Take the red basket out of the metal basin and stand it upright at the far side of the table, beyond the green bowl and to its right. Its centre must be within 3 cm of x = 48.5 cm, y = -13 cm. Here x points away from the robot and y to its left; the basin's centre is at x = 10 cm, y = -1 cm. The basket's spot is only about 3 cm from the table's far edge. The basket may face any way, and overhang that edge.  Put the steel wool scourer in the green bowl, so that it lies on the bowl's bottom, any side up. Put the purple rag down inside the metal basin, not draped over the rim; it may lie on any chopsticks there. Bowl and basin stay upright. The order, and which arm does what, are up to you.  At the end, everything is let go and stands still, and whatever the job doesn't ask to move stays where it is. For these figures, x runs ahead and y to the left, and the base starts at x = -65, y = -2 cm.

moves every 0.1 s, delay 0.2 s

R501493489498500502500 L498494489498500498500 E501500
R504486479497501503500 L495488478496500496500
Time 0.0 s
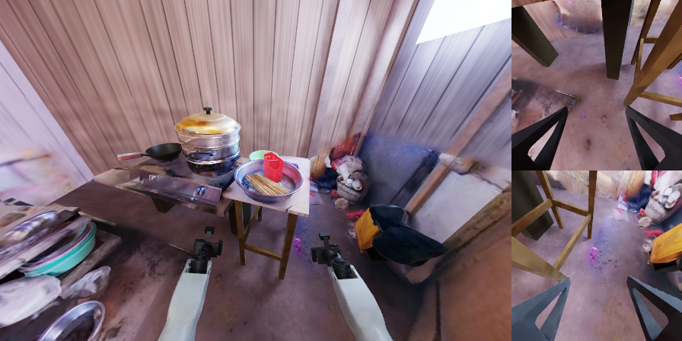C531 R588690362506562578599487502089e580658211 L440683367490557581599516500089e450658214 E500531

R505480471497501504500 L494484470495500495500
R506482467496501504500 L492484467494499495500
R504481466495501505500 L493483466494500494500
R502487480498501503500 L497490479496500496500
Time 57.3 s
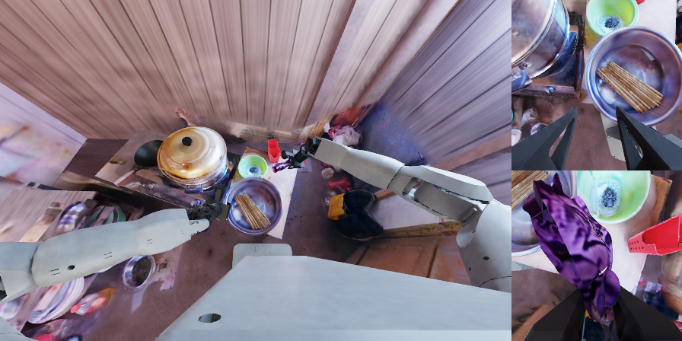C562 R551688359463593501503501600030e633597278 L463672296512588545597500475060e366582229 E500562

R499498500
R499498500
R500498500
R499498500
R499498500
R500498500
R500498501
R493498491500503499490
R486498480500507498490
R478497471500508498490
R478502464498509498490
R480503464498509498490
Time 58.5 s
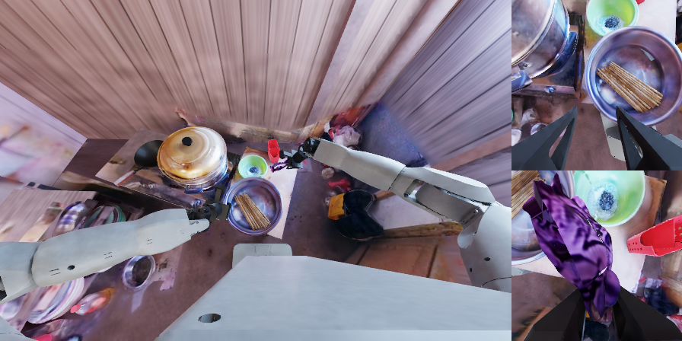C562 R548686356465594504510499599030e633598277 L463672296512588545597500475060e366582229 E500562

R480502465498509498490
R480500467499509498490
R478500466499509499490
R485501476499505500490
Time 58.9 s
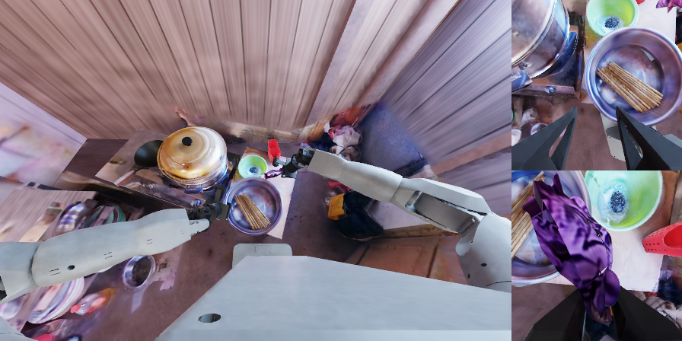C562 R540687343469595507524501597030e634603271 L463672296512588545597500475060e366582229 E500562

R485503473498505499490
R483502472499509498490
R475498468500510498490
R481494477499505499490e502473526
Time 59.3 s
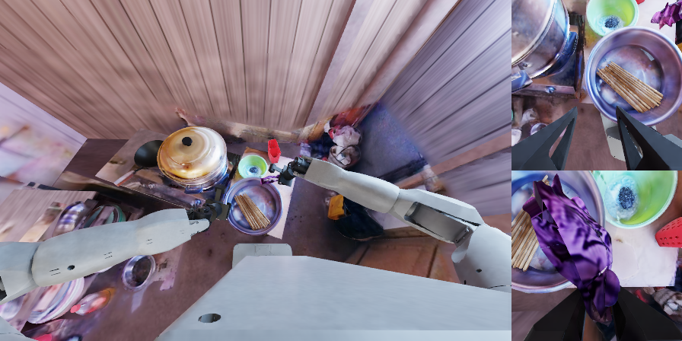C562 R535689333472596509535501594030e634608266 L463672296512588545597500475060e366582229 E500562

R484488487502508498490e499477523
R480487487503509498490
R474492476501508499490
R480498477499504500490
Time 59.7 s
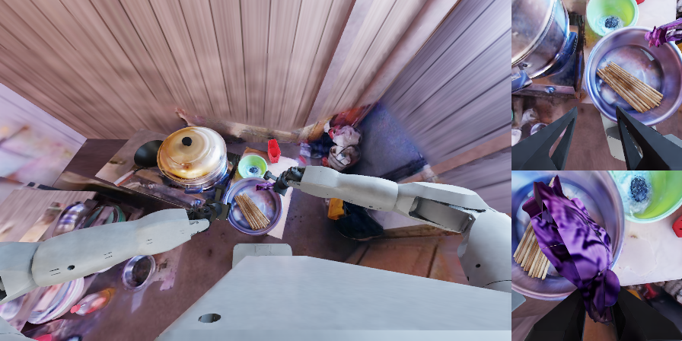C562 R529689323476597511546501589029e634603272 L463672296512588545597500475060e366582229 E500562

R484512474498503499490e491505502
R487520477500506498490e487510500
R487516482500505499490
R489519492
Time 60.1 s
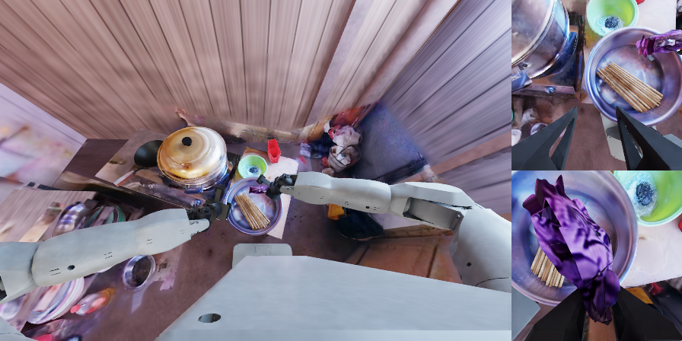C562 R521690314479597513554501584029e630605274 L463672296512588545597500475060e366582229 E500562

R493528495500501500490
R499522499
R500519499
R499518499e494501502
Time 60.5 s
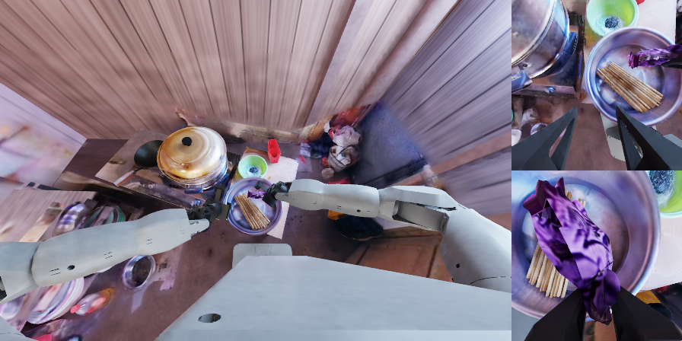C562 R519699311480597514557500582029e627609273 L463672296512588545597500475060e366582229 E500562

R498518500e493502502
R499513501
R499509501
R499508501
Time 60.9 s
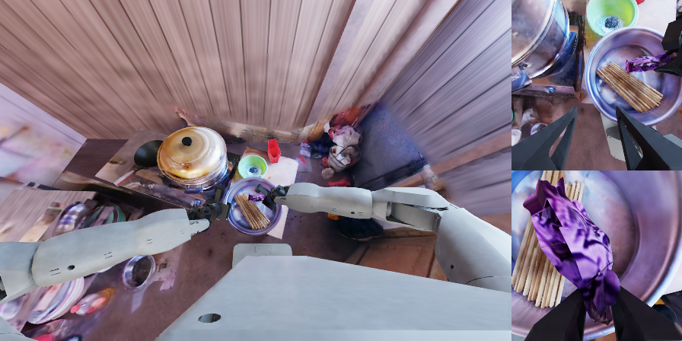C562 R519707310480597513557501582029e624611273 L463672296512588545597500475060e366582229 E500562

R499507501
R499507500
R498506500
R498507500e497506494
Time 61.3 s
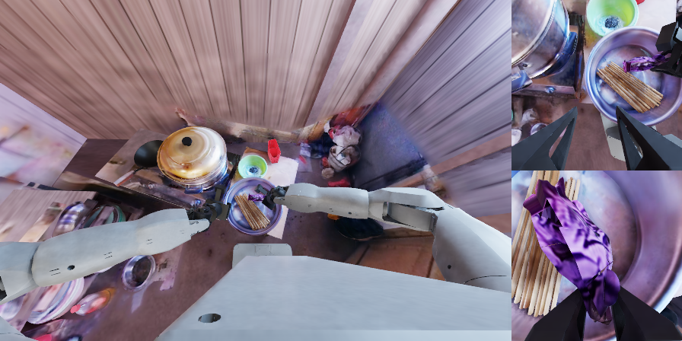C562 R519710311480597513557501582029e623612273 L463672296512588545597500475060e366582229 E500562

R499505500e498506493
R500504496500500500540
R500501497500500500540
R500499499500499500540
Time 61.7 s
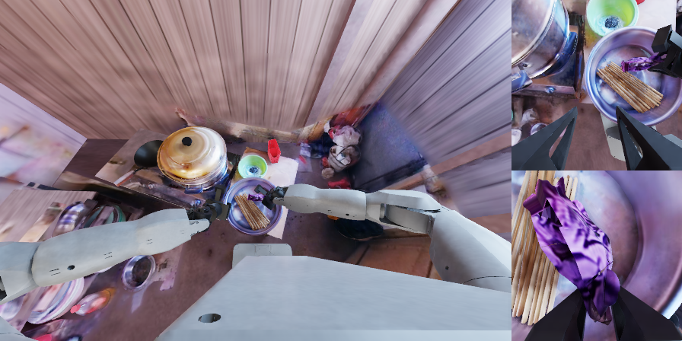C562 R518713311479597514558500582031e622614271 L463672296512588545597500475060e366582229 E500562

R501499500500499500535
R501499501501500499521
R501498501501500499510
hold
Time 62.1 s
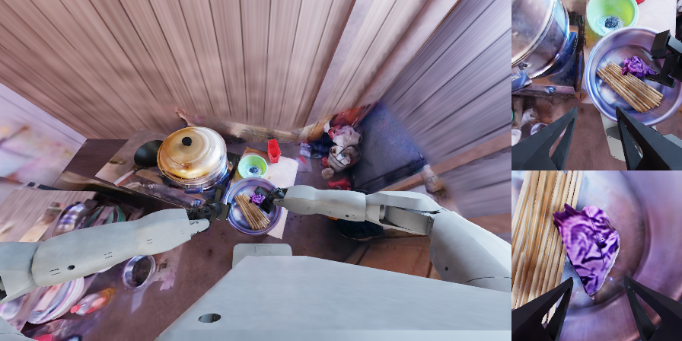C562 R518713310479597513557501582083e622614271 L463672296512588545597500475060e366582229 E500562

hold
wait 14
R500486500
R500473500
R502456495501502503500
